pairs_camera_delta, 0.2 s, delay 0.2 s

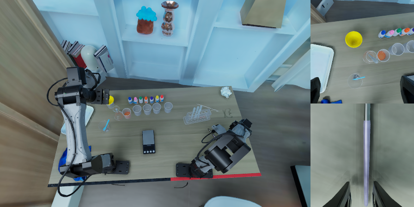R 388 241 969, -3 49 87, 85 -44 28, 29. L -272 -35 776, 2 -3 100, 100 5 -2, 98. Camera 987, 1 -47 -88

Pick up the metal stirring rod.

R: position x=+4 y=+4 z=+13 rotation rx=+1.2 ry=+1.3 rz=-0.6 grip=-1
